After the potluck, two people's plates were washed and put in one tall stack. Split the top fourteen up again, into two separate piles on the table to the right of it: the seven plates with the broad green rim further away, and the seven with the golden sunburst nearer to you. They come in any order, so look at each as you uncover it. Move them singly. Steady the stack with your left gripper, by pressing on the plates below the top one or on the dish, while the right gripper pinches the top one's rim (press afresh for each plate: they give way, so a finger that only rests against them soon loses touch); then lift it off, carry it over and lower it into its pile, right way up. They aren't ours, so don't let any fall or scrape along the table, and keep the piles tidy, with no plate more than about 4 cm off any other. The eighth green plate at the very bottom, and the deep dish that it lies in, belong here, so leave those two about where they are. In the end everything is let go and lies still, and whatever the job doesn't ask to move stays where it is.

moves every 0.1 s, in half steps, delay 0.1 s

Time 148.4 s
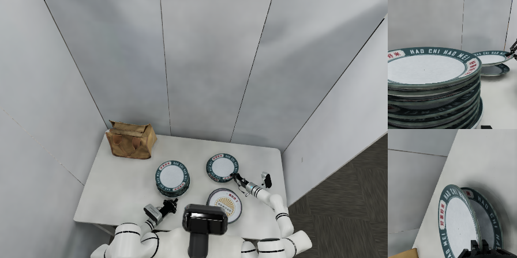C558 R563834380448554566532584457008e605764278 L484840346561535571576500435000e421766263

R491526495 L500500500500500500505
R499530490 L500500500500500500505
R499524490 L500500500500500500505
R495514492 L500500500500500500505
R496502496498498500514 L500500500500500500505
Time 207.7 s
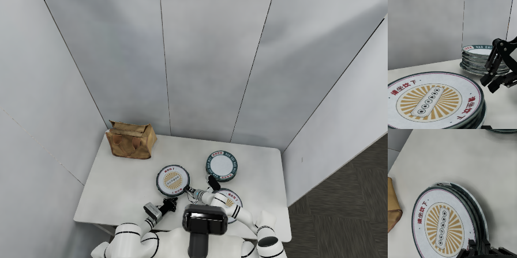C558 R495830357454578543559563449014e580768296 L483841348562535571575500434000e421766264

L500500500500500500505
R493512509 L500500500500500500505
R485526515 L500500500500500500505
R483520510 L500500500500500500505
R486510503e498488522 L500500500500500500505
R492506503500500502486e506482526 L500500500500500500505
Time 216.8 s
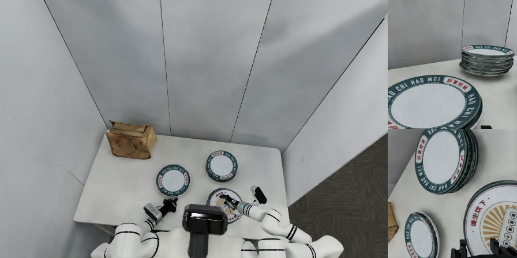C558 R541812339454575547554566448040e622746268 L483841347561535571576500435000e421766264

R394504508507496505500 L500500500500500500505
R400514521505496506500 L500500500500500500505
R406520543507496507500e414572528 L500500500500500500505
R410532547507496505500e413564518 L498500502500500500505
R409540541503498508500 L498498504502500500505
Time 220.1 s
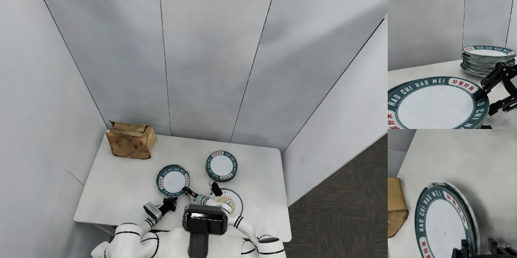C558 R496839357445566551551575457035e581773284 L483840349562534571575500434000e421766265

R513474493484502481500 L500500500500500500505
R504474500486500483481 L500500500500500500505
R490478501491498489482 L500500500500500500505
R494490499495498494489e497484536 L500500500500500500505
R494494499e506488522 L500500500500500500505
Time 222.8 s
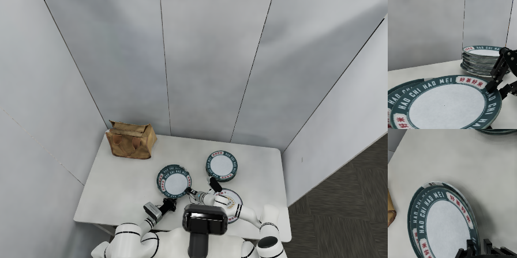C558 R498833355454578543559563449021e585765298 L483840349562534571575500434000e421766265

R494506505509500513500 L500500500500500500505
R489510507518500522500 L500500500500500500505
R493516507520502524500 L500500500500500500505
R486512505521500526500 L500500500500500500505
R488506497510500517478 L500500502500500500505
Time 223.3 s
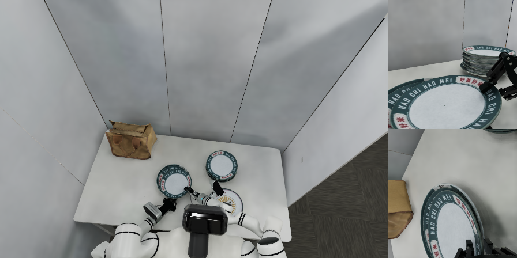C558 R496835358443561554548579461022e587770288 L483840349562534571575500434000e421766265

R493502493501500506478 L500500502500500500505
R495498492498500502488e492508483 L500500502500500500505
R497498492498500500492e492510479 L500500500500500500505
R495484490494502503492 L500500500500500500505
R493468493496500502492 L498500500500500500505
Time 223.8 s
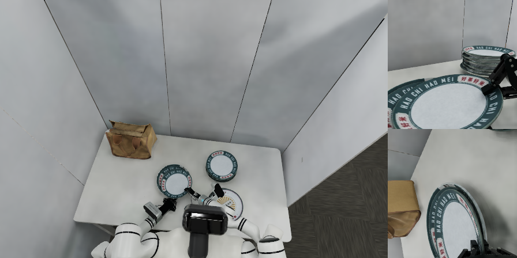C558 R496834358442560555546580461008e586772282 L483840349562534571575500434000e421766265

R494476497e501502494 L498500500500500500505
R494488499e497504490 L500500500500500500505
R489494495499500506492 L500500500500500500505
R488490497 L500500500500500500505
R490492497 L500500500500500500505
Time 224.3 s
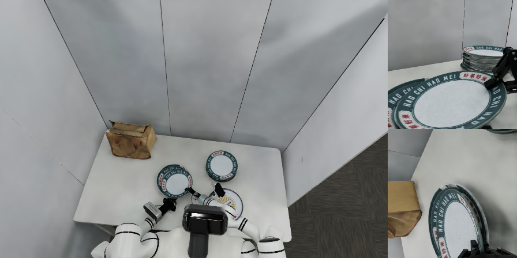C558 R496832358442560555546580461008e587773281 L483840349562534571575500434000e421766265

R492494497 L500500500500500500505
R492494501 L500500500500500500505
R494496501 L500500500500500500505
L500500500500500500505
L500500500500500500505
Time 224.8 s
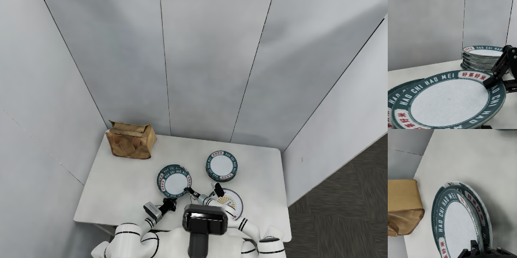C558 R495831358441560555546580462008e588772281 L483840349562534571575500434000e421766265

L500500500500500500505
L500500500500500500505
R510480503 L500500500500500500505
R521460508 L500500500500500500505
R552448521502504500492 L501500494500500500505
R579448529502508500492e551480489 L503500488500500500505
R598454537502508500492e559474486 L507490471500500500505
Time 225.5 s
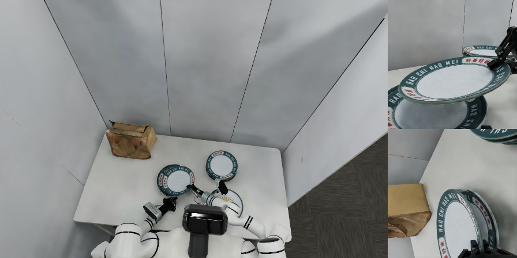C558 R504820362442558557544581462008e595768282 L483841348561534571576500435000e421766263

R598460533500508502492 L514480457500500500505
R602458535502508502492 L508474457500500500505
R602454537504508500492 L505472465498500500505
R604460538504508500492 L502478476498500500505
R604468540504508500492 L500488482500502502505
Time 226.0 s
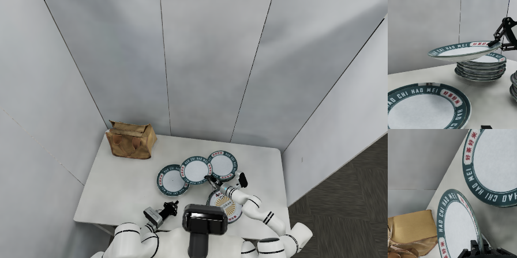C558 R528809370444556561539583460008e612755283 L485833341561534572576499435000e419762255

R610484542504508500492e557428503 L501496490500502502505
R612494542504508500492e550414515 L504498496500502500505
R608514542500510504492 L504500496500500500505
R607522548504510502492 L504500496500500500505
R592516558510508497492e488442563 L504500498500502500505
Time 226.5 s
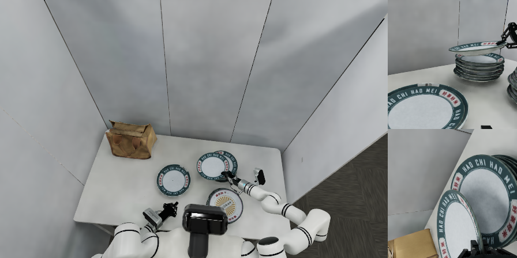C558 R556815377448556565534583455008e622736290 L485833340561534572576500435000e418761253

R544518542512500499492 L504500498500502500505
R513536511 L504500498500500500505
R502534504 L502500498500500500505
R494522505 L502500500500500500505
R496522502 L502500500500500500505
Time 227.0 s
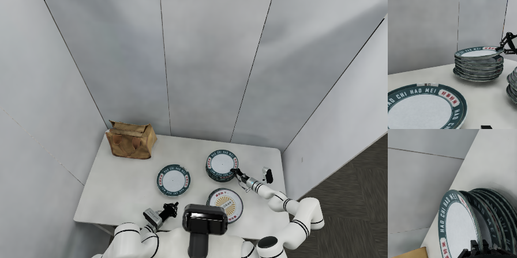C558 R562821383448552568534585460008e619734298 L485833339561534571576500435000e418761253

R500518500e499526486 L502500500500500500505
R502514498e502524480 L500500500500500500505
R506510495498500496514 L500500500500500500505
R504504500495500494507 L500500500500500500505
R504494502487502489513 L500500500500500500505
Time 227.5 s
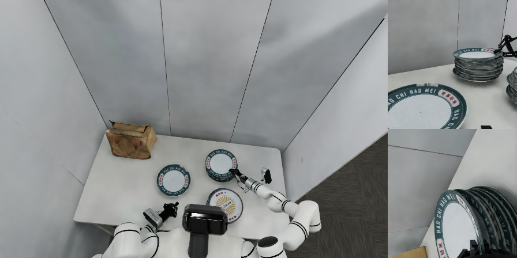C558 R561823383448554567535584459016e618735298 L485833339561534571576500435000e418761253

R506488501480502484507 L500500500500500500505
R512486501480502480507 L500500500500500500505
R518490496480502480500 L500500500500500500505
R521492490480500482500 L500500500500500500505
R525488490482500482500 L500500500500500500505
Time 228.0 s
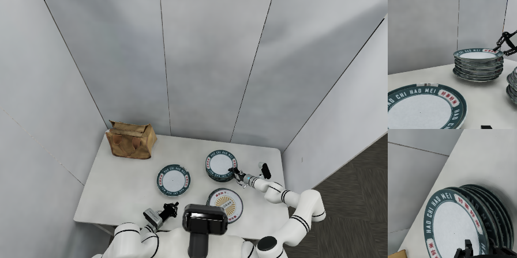C558 R562821380458573554545569443025e618722303 L485833339561534571576500435000e418761253

R527480485491500487500 L500500500500500500505
R534484473495500492500 L500500500500500500505
R543476468500500500507 L500500500500500500505
R543466466507500505507 L500500500500500500505
R540470472509502505508 L500500500500500500505
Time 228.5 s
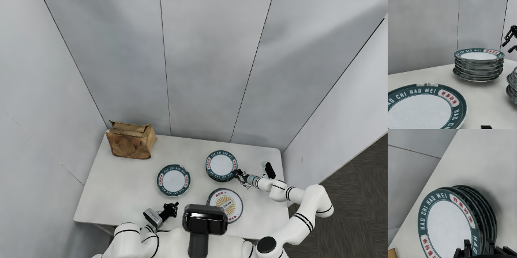C558 R567814373459574553547567443030e619712302 L485833339561534571576500435000e418761253

R534480477506502503505 L500500500500500500505
R523494484 L500500500500500500505
R514500495e508506483 L500500500500500500505
R506502499e507508489 L500500500500500500505
R510508497501498494500 L500500500500500500505
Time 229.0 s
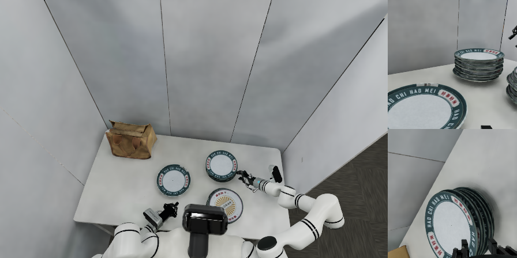C558 R570810371457571555545570445035e624711295 L485833339561534571576500435000e418761253

R508506497 L500500500500500500505
R506506497 L500500500500500500505
R506504499 L500500500500500500505
R504500502 L500500500500500500505
L500500500500500500505
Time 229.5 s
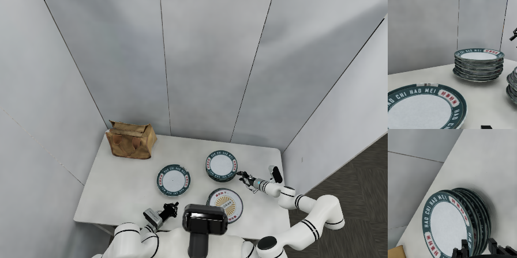C558 R571811370458572556546570445035e624711294 L485833339561534571576500435000e418761253

L500500500500500500505
L500500500500500500505
L500500500500500500505
L500500500500500500505
L500500500500500500505
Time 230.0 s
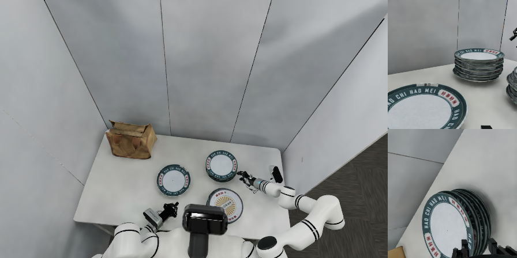C558 R571811370458572556546570445035e624711294 L485833339561534571576500435000e418761253

L500500500500500500505
L500500500500500500505
L500500500500500500505
L500500500500500500505
L500500500500500500505
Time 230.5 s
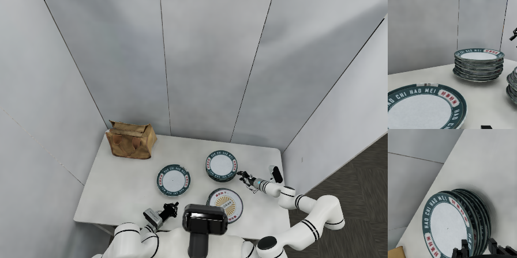C558 R571811370458572556546570445035e624711294 L485833339561534571576500435000e418761253

L500500500500500500505
L500500500500500500505
L500500500500500500505
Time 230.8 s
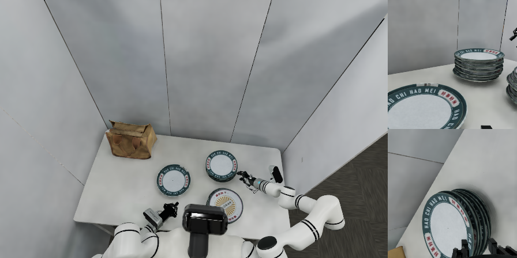C558 R571811370458572556546570445035e624711294 L485833339561534571576500435000e418761253

done
